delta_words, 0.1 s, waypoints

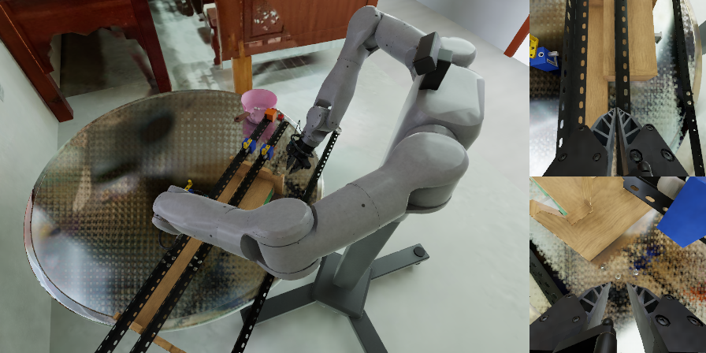R 94 899 745, -43 89 -16, -34 0 94, 24. L -173 833 437, 13 95 28, 90 0 -43, 2. Camera 940, 0 78 62, 100 0 0

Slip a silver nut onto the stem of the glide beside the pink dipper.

R left 9 down 12 near 5 tipaway 0 open 1 L right 0 tipaway 0 close 2
